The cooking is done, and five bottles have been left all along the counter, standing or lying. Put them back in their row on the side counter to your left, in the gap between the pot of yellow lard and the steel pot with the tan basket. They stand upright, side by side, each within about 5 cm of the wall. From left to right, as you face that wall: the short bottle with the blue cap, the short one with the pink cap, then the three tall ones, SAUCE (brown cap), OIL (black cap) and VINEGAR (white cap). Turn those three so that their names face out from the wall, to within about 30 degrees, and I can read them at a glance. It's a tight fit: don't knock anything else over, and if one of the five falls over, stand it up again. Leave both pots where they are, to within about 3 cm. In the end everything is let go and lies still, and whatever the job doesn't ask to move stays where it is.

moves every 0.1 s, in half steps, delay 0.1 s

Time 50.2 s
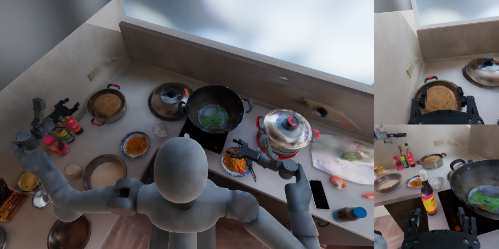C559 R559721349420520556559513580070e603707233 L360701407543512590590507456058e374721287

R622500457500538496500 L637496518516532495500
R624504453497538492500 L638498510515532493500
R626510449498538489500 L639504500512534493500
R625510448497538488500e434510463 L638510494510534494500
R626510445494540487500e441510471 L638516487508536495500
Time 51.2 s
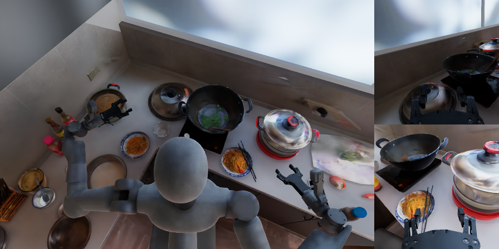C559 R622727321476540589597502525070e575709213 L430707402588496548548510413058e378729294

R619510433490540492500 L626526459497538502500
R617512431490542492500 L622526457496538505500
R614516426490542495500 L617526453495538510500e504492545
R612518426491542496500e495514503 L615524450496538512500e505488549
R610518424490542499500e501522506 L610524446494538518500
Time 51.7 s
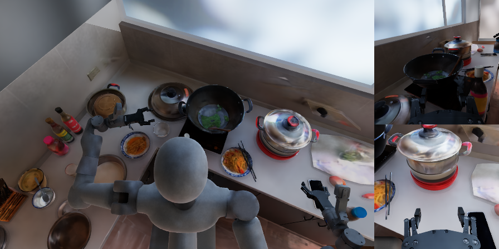C559 R652732303512550586599497488070e572710212 L460715390599504516516508402058e381730305

R609512425496542500500 L608524442495540522500
R608514423496544500500 L599518440495540526500
R605518423495544503500 L592516440496538528500
R600518423498542504500e520526516 L573510450500532526500e514464564
R599516424498544504500e524532520 L554506459501526525500e509454556
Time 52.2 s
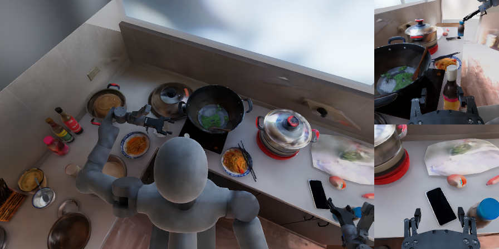C559 R679737283542555572587498451070e574713214 L484722375595527482481502402058e386728320

R581510440502536503500 L532506473501518521500
R563508454501528502500 L524500478501512513500
R548506463501522502500 L513500490501506506500e496472512
R534504472503516501500 L504498495e488470503
R519500486503508501500
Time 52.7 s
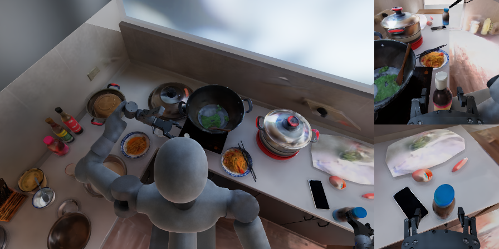C559 R694740270557557560572500431070e578717217 L489723370589538474471500404058e387721327

R507498496
R503496501
R501496502
R501496502
R501496502
R501496502
hold
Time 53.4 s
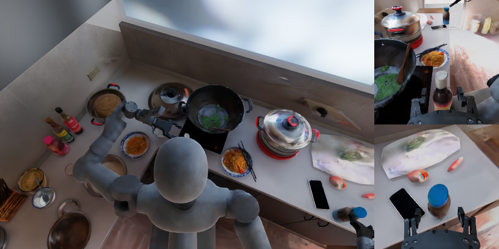C559 R695740270557556559572501430070e579718218 L489723371589538474472500404058e386719327

hold
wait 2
R507508507 L510506496
R515514517 L517512494
R529532531 L537522484
R542544540 L553530479e508502509
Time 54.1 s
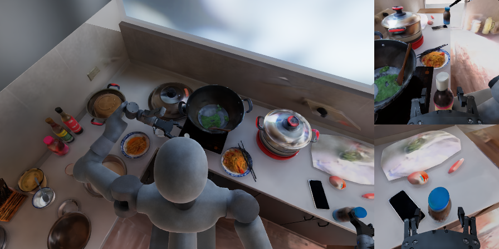C559 R699743273558556560572500430070e582719219 L493725370589538475473501404058e387720328

R536540539 L552526477e506498510
R528532530 L540518482
R518522517 L528510487
R512514511 L515508490
R505508504499500498460 L507506496498500501460
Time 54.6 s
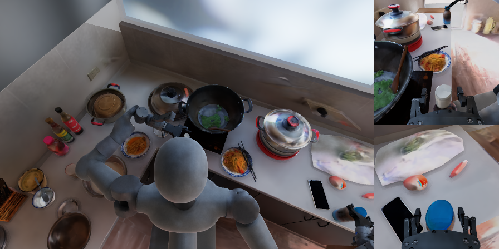C559 R705749280557556560572501430070e588721224 L502729367589537474472501404058e388721329

R500506500499500498460 L502504496498500501460
R499506498498500501460 L501502497500500500460e494488501
R500506496498500501460 L501502497500500500470e494488501
R500506496498500501460 L499504498500500500470
R500506496498500501460 L500502500500500500470
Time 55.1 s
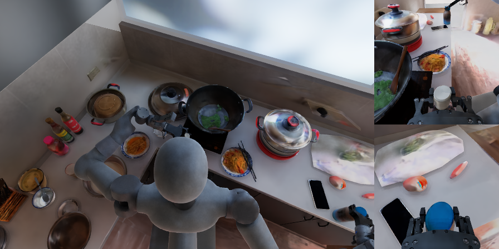C559 R705749280558555560572500431052e589721224 L502729366589537474472500404030e388719330

R501498497 L500494500
R501490497 L500486500
R499466498 L502464499
R500446500 L501442497
R501440506 L502436496
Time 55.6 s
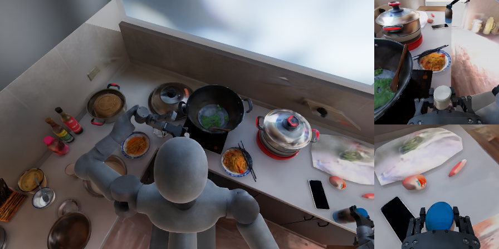C559 R705745279557557559571501430052e589719224 L502725367589539474473498404030e388718330

R501450506 L503446498e499470513
R501470506 L503466498e498476508
R501482506 L500482500
R499490506 L500490500
R500490504 L502490499
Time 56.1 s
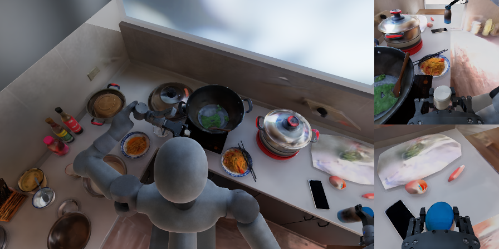C559 R705740279557557559572500430052e590717223 L502720366589538474472499404030e388715332

R500490504 L502488499
R500490504 L502488499
R500494504 L502492499
R500496504 L500496500
hold
hold
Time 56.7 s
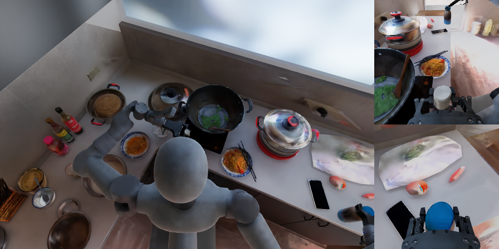C559 R705739280557556559572500430052e589717223 L502718366589538474472500404030e387714331

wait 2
R483496511500494500490 L494490506500494500490
R464492522500488500490 L487480510500488500490
R449490527500484500490 L478466518500480500490
R444490531500482500490 L472460522500472500490
R422484544500474500490 L456448532503462501490
R401480557500466500490 L444442539501456502490
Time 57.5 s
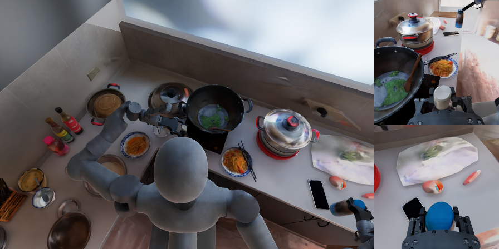C559 R691735290546556569583501444052e586716220 L496709371593537494494499400030e381710324

R392478565498464501490 L434440546501452502490
R390478566497462499490 L430444546503452501490
R387480568499462498490 L424450548503450501490
R389482564500462500490e491504496 L420456550501450502490
R388482565498460501490e498504501 L416464550501452502490
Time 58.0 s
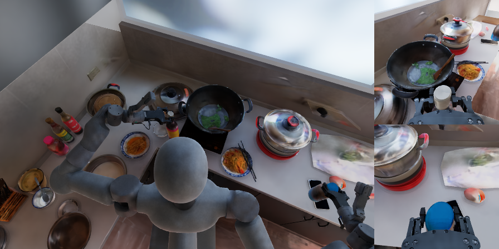C559 R662730308519556581597500477052e582713217 L478695383586538534538499407030e373702308

R390480569500462500490 L414466551503452501490
R389482572500460500490 L407474551501450502490
R386484571500458500490 L402478547501452502490
R385486569498458501490 L397484543502452503490
R383488569498458501490 L394484542502450503490
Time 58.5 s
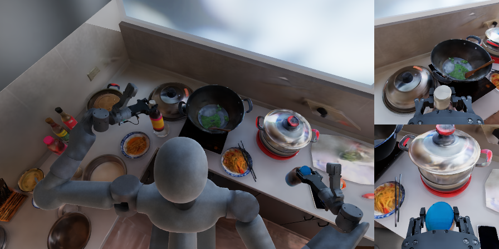C559 R632724326489556582599500514052e585712219 L455689396563538568573499432030e369693293

R383492566498458501490 L392488535501450502490
R381492563500456500490 L390488528503452501490
R379494559500454500490e546480528 L385496520504450502490e510444430
R379496555498454501490e552476534 L384500514502450503490e513446433
R378504543498456501490 L382512503500450504490
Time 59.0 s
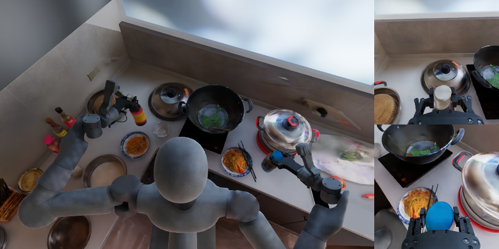C559 R601721342457556571586500551052e596709226 L427688402527538588596499471030e370683278

R375504538500454500490 L383514498501450502490
R373506530498454501490 L383522490501450502490
R370506522498454501490 L386524487502450503490
R370512511500454500490 L388532483499450503490e506502482
R370514503500454500490 L390540482499452503490e499510494
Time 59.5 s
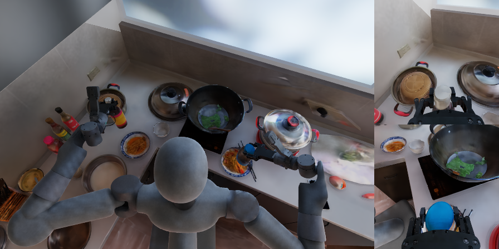C559 R568723349432556548557500582052e609704240 L397695399484539591599500517030e373676269

R370518496498456501490 L398546484503454501490
R372520491500456500490 L398552484501454502490
R373524485500460500490 L400564483499454503490
R373526482497462499490 L403566485499454503490
R377532485497466499490 L411568485499458503490
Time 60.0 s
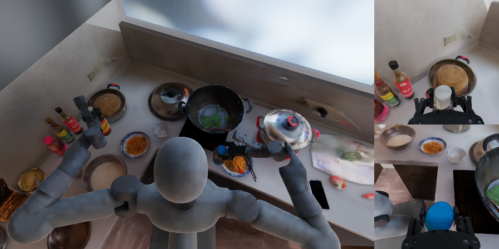C559 R535727347419556520523500597052e619697261 L371709394448538576582499557030e372678272

R382536489497470499490 L417568488499462503490
R393540506497482499490 L430562490499468503490
R401544522497490499490 L443554491499474503490
R427548546497506499490 L462540496499484503490
R449552565497520499490 L473532498499490503490
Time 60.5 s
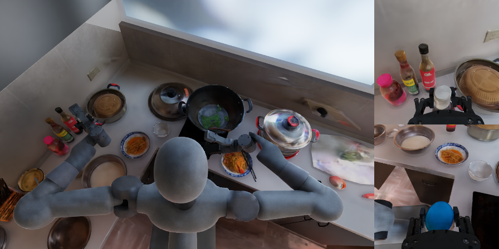C559 R508737352417556510512500599052e621688289 L355725391430539559564499577030e370684281

R473546566499524498490e483474567 L483520499500494504490
R485542554499520498490e484476550 L488516500
R498534542501516497490 L493508500
R500530526500510500490 L494504501
R500528512498506501490 L496500500501500502529
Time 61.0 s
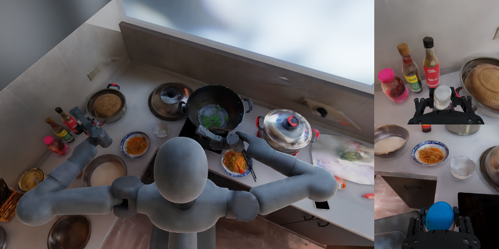C559 R504746365420556523528500596052e618684302 L353729391428538557562500579030e369685284

R503528508 L496500500501500502529
R503522505e494486513 L496502500499500503524
R505514504e495484510 L497502499498502504507
R505506504501502497519
R505506504501502497519 L497504499
